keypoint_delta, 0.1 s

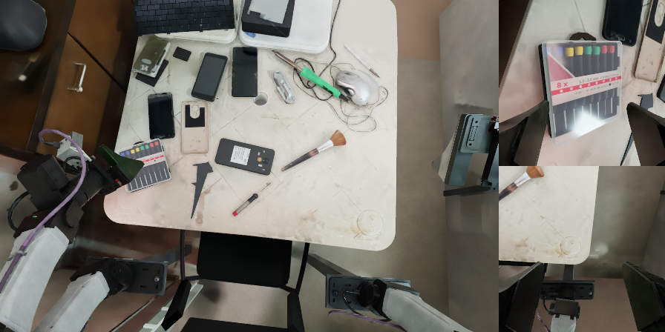R 350 445 93, 3 88 48, 100 -1 -4, 87. L -325 707 135, 24 67 70, 83 -52 22, 87. Camera 766, -1 98 20, 100 1 0

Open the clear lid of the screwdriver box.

L492490501495506501493501497
